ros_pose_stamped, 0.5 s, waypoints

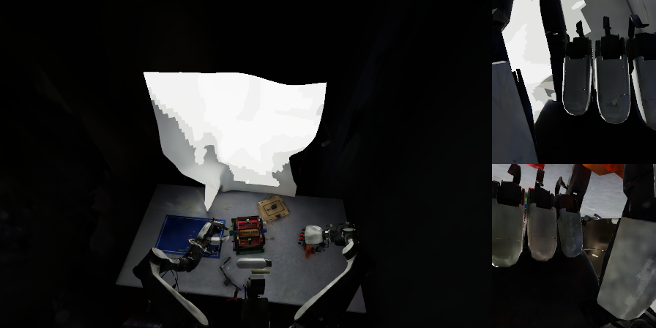R 358 -342 14, -54 24 -81, -44 -90 3, 37, tips 43 103 70, 46 40 77, 26 76 6, 41 75 -7, 54 72 -21. L 425 100 90, 6 -93 36, 100 6 -1, 28, tips 45 -98 68, 45 -44 70, 25 -71 7, 30 -78 -18, 50 -69 -22. Camera -42 23 1209, 64 -3 -77, -3 -100 1
right_pose: {position: {x: 0.3577, y: -0.3421, z: 0.0145}, orientation: {x: -0.925, y: 0.219, z: 0.306, w: 0.059}}
right_gripper: {position: 0.0374}
right_thumb: {thumb_x: 0.0430, thumb_y: 0.1033, thumb_z: 0.0702}
right_index: {index_x: 0.0464, index_y: 0.0397, index_z: 0.0767}
right_middle: {middle_x: 0.0260, middle_y: 0.0757, middle_z: 0.0065}
right_ring: {ring_x: 0.0407, ring_y: 0.0746, ring_z: -0.0075}
right_little: {little_x: 0.0543, little_y: 0.0722, little_z: -0.0213}
left_pose: {position: {x: 0.4245, y: 0.1003, z: 0.0902}, orientation: {x: 0.386, y: 0.416, z: -0.564, w: 0.599}}
left_gripper: {position: 0.0281}
left_thumb: {thumb_x: 0.0450, thumb_y: -0.0978, thumb_z: 0.0680}
left_index: {index_x: 0.0446, index_y: -0.0436, index_z: 0.0699}
left_middle: {middle_x: 0.0254, middle_y: -0.0711, middle_z: 0.0067}
left_ring: {ring_x: 0.0299, ring_y: -0.0778, ring_z: -0.0176}
left_little: {little_x: 0.0504, little_y: -0.0689, little_z: -0.0217}

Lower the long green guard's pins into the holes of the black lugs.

right_gripper: {position: 0.0000}
right_thumb: {thumb_x: 0.0430, thumb_y: 0.1034, thumb_z: 0.0702}
left_pose: {position: {x: 0.4229, y: 0.1231, z: 0.0995}, orientation: {x: 0.386, y: 0.416, z: -0.565, w: 0.599}}
left_gripper: {position: 0.0337}
left_thumb: {thumb_x: 0.0451, thumb_y: -0.0973, thumb_z: 0.0678}
left_index: {index_x: 0.0446, index_y: -0.0440, index_z: 0.0698}
left_ring: {ring_x: 0.0300, ring_y: -0.0778, ring_z: -0.0176}
